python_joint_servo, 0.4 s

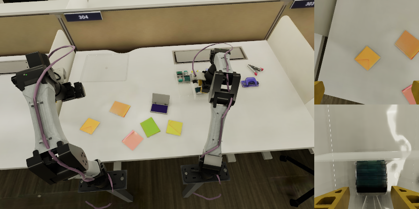R joints -15 142 126 -78 -16 -104, 457 -302 44, -1 29 -96, 100 -1 -2, 45. L joints 20 79 92 -79 2 6, 277 323 284, 40 10 -91, 24 -97 -1, 94. Camera -166 -19 870, 54 -2 -84, -7 -100 -2
right.servo_j([-0.255, 2.484, 2.193, -1.367, -0.284, -1.822])
right.gripper.move(0.045)
left.servo_j([0.348, 1.383, 1.613, -1.381, 0.038, 0.097])
left.gripper.move(0.094)

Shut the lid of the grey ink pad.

right.servo_j([-0.075, 2.258, 2.069, -1.367, -0.272, -1.463])
right.gripper.move(0.035)
